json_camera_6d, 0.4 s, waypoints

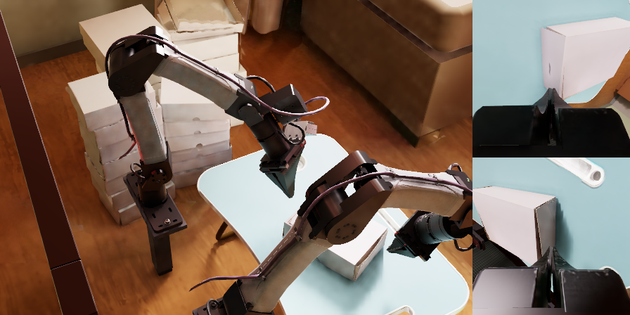R 325 183 1261, -22 23 95, 67 74 -2, 0. L 122 74 1370, 51 74 44, 67 -1 -74, 0. Camera 1341, 0 -72 -69
{"right": {"position": [0.325, 0.183, 1.261], "rotation": [0.707, -0.632, 0.319, 0.672, 0.740, -0.023], "gripper": 0.000}, "left": {"position": [0.122, 0.074, 1.370], "rotation": [0.542, -0.676, 0.500, 0.668, -0.014, -0.744], "gripper": 0.000}}

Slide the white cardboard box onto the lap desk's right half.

{"right": {"position": [0.319, 0.183, 1.258], "rotation": [0.712, -0.621, 0.328, 0.661, 0.750, -0.013], "gripper": 0.000}, "left": {"position": [0.122, 0.074, 1.370], "rotation": [0.541, -0.676, 0.500, 0.670, -0.014, -0.742], "gripper": 0.000}}
